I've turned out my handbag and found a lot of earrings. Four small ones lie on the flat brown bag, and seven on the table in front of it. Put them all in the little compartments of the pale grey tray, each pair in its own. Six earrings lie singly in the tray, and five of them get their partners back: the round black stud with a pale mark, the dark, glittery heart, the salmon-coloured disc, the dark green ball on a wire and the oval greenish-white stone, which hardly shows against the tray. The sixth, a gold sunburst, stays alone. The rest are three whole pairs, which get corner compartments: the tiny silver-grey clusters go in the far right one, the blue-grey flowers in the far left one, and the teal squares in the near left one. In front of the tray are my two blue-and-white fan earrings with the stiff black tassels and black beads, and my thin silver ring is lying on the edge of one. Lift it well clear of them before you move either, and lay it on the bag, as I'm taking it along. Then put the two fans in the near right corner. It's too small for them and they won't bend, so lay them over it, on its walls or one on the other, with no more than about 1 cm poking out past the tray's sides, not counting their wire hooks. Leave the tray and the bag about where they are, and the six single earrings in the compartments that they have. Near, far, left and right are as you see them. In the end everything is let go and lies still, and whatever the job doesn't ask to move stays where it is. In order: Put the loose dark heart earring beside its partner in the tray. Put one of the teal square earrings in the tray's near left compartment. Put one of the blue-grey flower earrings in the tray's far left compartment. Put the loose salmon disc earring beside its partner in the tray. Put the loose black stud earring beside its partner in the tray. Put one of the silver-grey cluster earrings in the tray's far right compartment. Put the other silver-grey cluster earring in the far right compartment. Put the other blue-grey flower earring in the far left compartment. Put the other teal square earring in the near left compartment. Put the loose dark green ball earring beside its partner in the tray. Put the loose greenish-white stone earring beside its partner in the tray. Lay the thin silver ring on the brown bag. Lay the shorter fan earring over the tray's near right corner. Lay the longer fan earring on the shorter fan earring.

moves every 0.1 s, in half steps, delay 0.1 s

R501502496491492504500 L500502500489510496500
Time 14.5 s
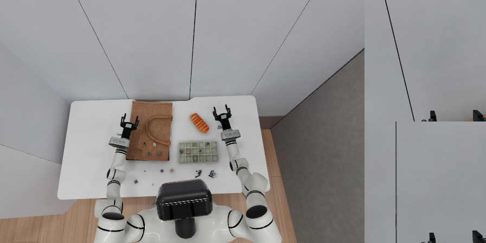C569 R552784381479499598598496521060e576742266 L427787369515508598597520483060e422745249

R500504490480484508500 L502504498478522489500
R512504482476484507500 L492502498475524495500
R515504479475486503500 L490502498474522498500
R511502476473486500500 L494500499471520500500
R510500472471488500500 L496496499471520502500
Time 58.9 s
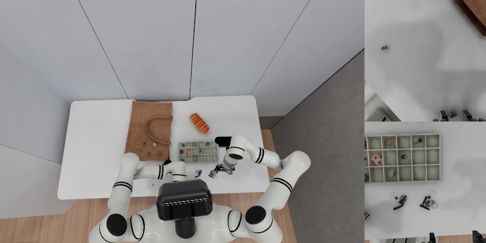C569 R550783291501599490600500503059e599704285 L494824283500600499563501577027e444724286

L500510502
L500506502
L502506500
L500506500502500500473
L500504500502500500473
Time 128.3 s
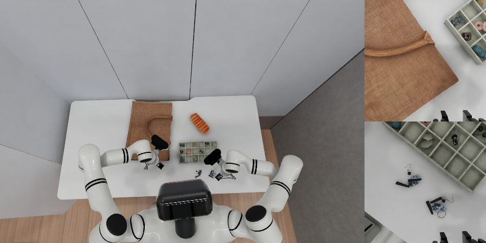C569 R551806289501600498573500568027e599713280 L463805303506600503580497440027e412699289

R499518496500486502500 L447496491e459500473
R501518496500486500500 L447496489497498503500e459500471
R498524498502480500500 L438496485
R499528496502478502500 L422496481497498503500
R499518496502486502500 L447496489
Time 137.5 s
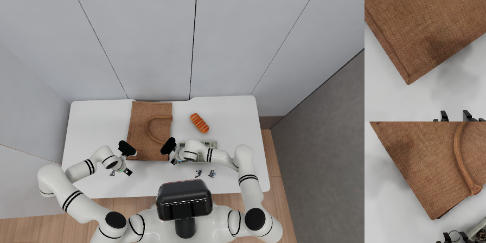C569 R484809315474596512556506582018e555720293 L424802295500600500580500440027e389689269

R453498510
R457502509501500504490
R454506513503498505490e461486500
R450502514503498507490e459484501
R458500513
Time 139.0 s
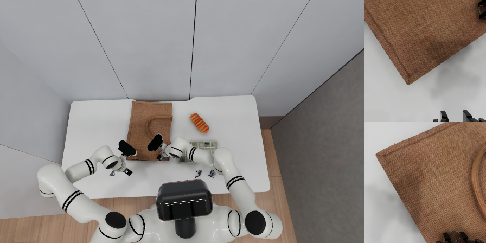C569 R466815321467594514555507583018e538718290 L424802295500600500580500440027e389689269

R497500497500500502507e501492504
R497498497
R497494503
R495494503
R496496501
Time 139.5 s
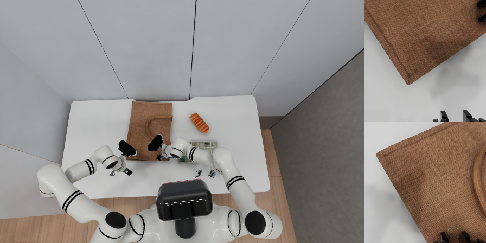C569 R466816321467593514555508583024e538718290 L424802295500600500580500440027e389689269

hold
hold
hold
hold
hold
R513476495498508498517
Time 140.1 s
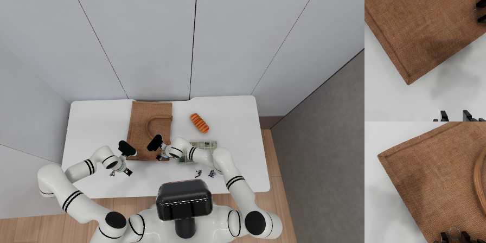C569 R466815321467593513555508583024e539717291 L424802295500600500580500440027e389689269

R525450489497516497517
R545460483497522497511
R564482479493530494500
R547498483495518495500
R542500485497518497500
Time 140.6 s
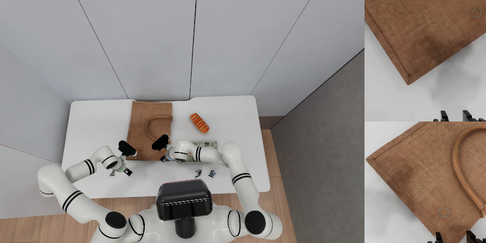C569 R476808316473595515571509570041e547714295 L424802295500600500580500440027e389689269

R556504475493530496500e537492510
R545504481495518497500e527492508
R540500484495518497500
R555502475493530496500
R543504481495518497500
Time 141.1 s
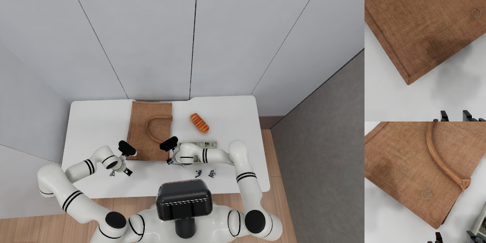C569 R486809311478596515584511553041e554713296 L424802295500600500580500440027e389689269

R543504479495518497500
R557504473493530496500
R543504481495520497500
R543504483495520497500
R557502473493530496500
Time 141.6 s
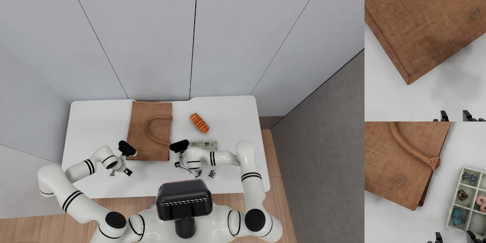C569 R497809306484598514593511534041e561714296 L424802295500600500580500440027e389689269

R545504481495520497500
R543504481495520497500
R555502473493530496500
R543504481495520497500
R543504483495520497500
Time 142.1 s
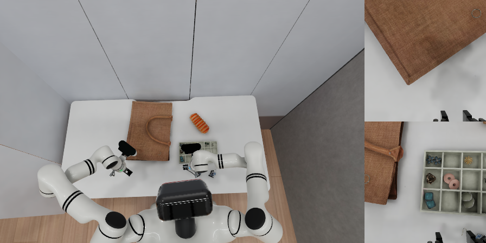C569 R510810300490599511599509511041e569716294 L424802295500600500580500440027e389689269

R555502473493530496500
R543502479495520497500
R543504481495520497500
R556504475493530496500
R543502481495520497500
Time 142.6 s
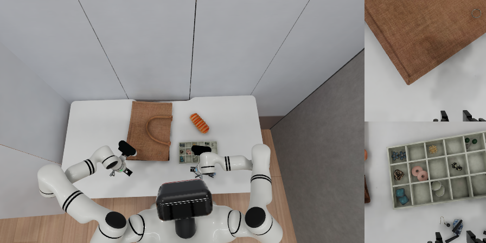C569 R523811294495600507599506486041e577717292 L424802295500600500580500440027e389689269

R536502483494518499500
R539502480494524499500
R545504479495524497500
R525502487496512499500
R521500490496510499500
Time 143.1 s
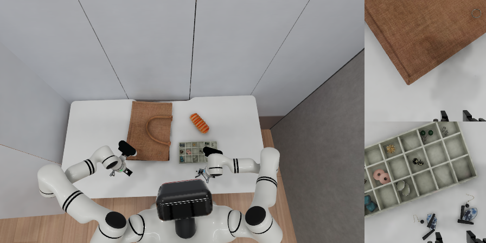C569 R532811290498600504596503471041e584718288 L424802295500600500580500440027e389689269

R519500488496512499500
R521502488497512497500
R516500491498510500500
R514500491498508500500
R514500491498508500500
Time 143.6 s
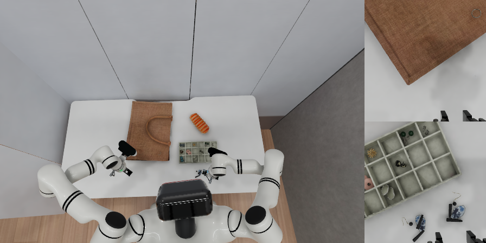C569 R536812288499600501593501463041e587718287 L424802295500600500580500440027e389689269

R514500493498508500500
R514500493498508500500
R510500494
R503500497
R500500498
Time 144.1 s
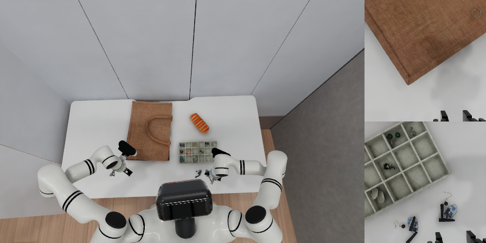C569 R539812287500600500591500459041e590718285 L424802295500600500580500440027e389689269

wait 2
R502522502
R503540505
R503542505
R500528502
R500522502
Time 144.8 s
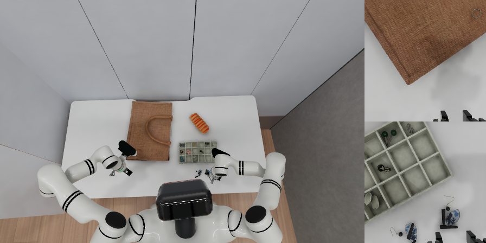C569 R539818288500600500591500458041e589720284 L424802295500600500580500440027e389689269

R500522500
R498520500
R498518500
R498516500
R500516498
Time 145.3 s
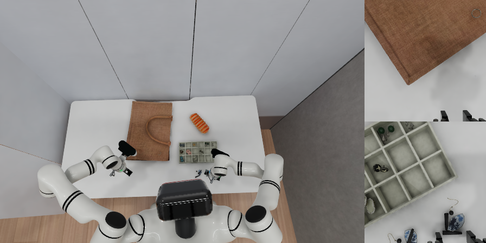C569 R539823289500600500591500458041e588722283 L424802295500600500580500440027e389689269

R500514498
R500510500
R498508500
R498506498500500500460
R498502498500500500460
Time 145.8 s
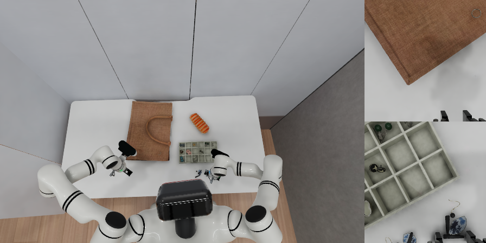C569 R539825289500600500591500458036e588723282 L424802295500600500580500440027e389689269

R500502500500500500470
R500502500500500500470
R500502500500500500470
R500502500
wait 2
R500500500
R500480500500492500490
R500458500500486500490
R500452508502474500490
R504458511502464500490
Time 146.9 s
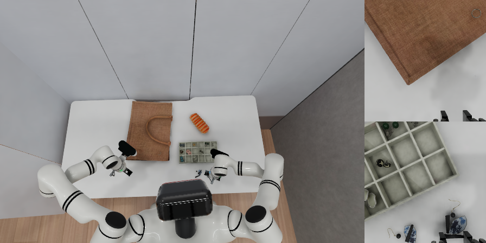C569 R539819288500600500595500468030e589720284 L424802295500600500580500440027e389689269

R507462516500462498490
R508466522500464498490
R510472531502464500490
R511476533502464500490
R514482538502464500490
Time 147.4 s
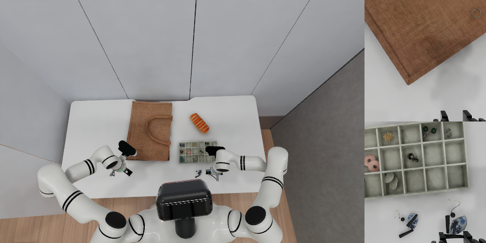C569 R541812293500600499600500503030e590711289 L424802295500600500580500440027e389689269

R514488540502464500490
R516494540502466498490
R516496540502466498490
R514498540500466500490
R514500540500466500490
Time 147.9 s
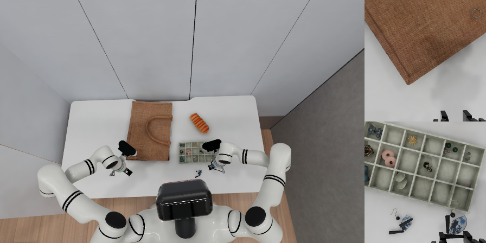C569 R544811301500600500594500534030e590706291 L424802295500600500580500440027e389689269

R514504538502466498490
R514506538502466498490
R512510531500468500490
R509514524500474500490
R505514515500480500490
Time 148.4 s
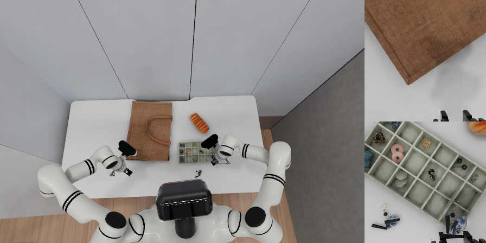C569 R548813310500600500577500564030e589705292 L424802295500600500580500440027e389689269

R500514510500486500490
R497514505500490500490e499518496
R498514502500492500490e499520494
R500516498500494502490
R500516498500494500490
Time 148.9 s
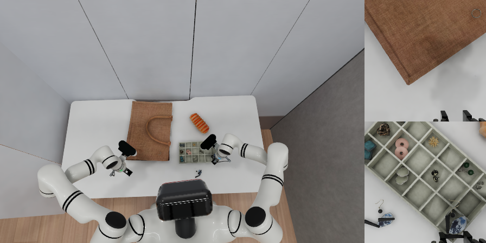C569 R548816312500600500571500571030e588707291 L424802295500600500580500440027e389689269

R500510500
R498504500500498500514
R500500502500498500507
hold
hold
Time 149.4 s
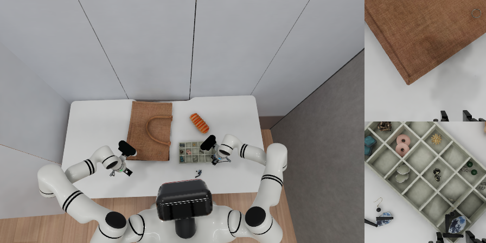C569 R548818312500600500569500573038e588708291 L424802295500600500580500440027e389689269

hold
hold
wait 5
R497480497500510500479
R493460494500520500479
R487462495500528500487
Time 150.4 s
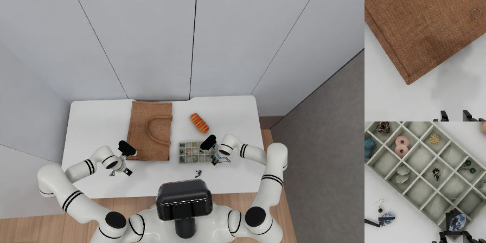C569 R547814311500600500574500567018e588707291 L424802295500600500580500440027e389689269

R488476491500534500500
R483486486502536500500
R479490485502536500500
R475494484500536502500
R473498484500536502500
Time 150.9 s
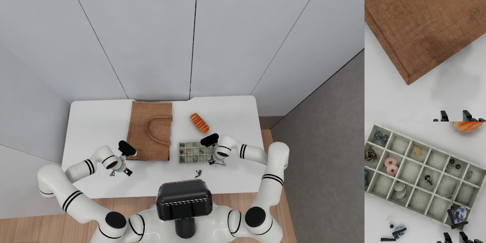C569 R543810307500600500593500537016e587707292 L424802295500600500580500440027e389689269

R475500482500536500500
R476502480500536500500
R475502482500536500500
R473502482500536500500
R474502480500536502500
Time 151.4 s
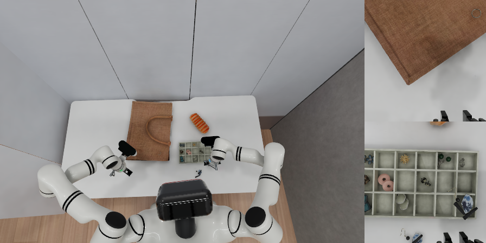C569 R538811304501600500600499505016e585710292 L424802295500600500580500440027e389689269

R474502480500536502500
R476504480500538500500
R474504480500538500500
R474504478500536502500
R476502478500536502500
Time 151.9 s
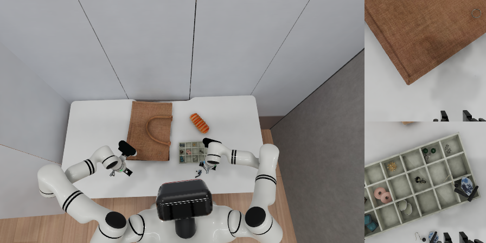C569 R531811299500600500594500466016e580715291 L424802295500600500580500440027e389689269

R476502478500536500500
R474502480500536500500
R474504480500536502500
R474504480500538502500
R476502478500538502500
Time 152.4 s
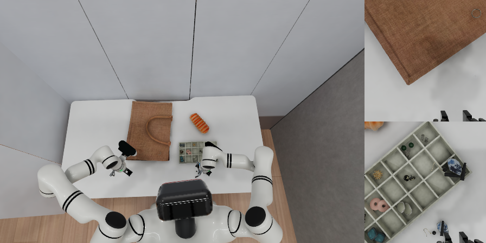C569 R525812294501600500576500435016e576720290 L424802295500600500580500440027e389689269

R474502478500536502500
R476504480500534500500
R479502483500528500500
R484502488500522502500
R491502494500512502500
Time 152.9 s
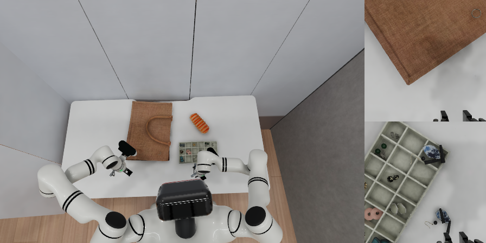C569 R521812291500600501556500417016e573724288 L424802295500600500580500440027e389689269

R491500492500512500500
R490500492500520500500
R486502491500520502500
R486502491500518502500
R491500494500510500500
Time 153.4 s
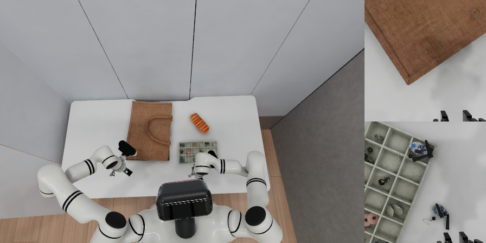C569 R518812289500600500542500409016e571727287 L424802295500600500580500440027e389689269

hold
hold
hold
hold
hold
hold
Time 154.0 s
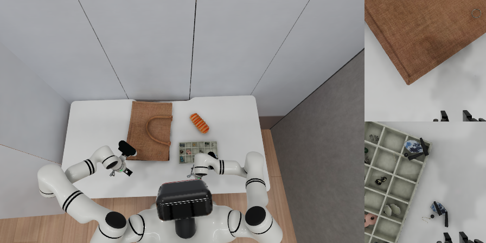C569 R517812288500600500540500408016e570728286 L424802295500600500580500440027e389689269

hold
R503524503500502500500
R507540504500504500500
R509544498
R505528497
R503522497
R502522498498502500500
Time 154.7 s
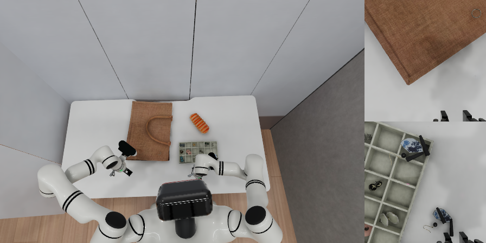C569 R518820289500600501538501408016e570730284 L424802295500600500580500440027e389689269

R503522497
R501518496
R501516496
R503516497
R503512497
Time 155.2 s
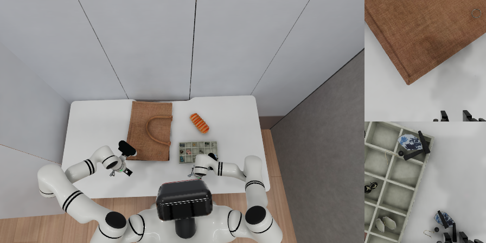C569 R519824289500600500537500407016e570731283 L424802295500600500580500440027e389689269

R501508496
R500508498
R501508496500500500483
R501506496500500500483e501494506
R501504496500500500493e503492507
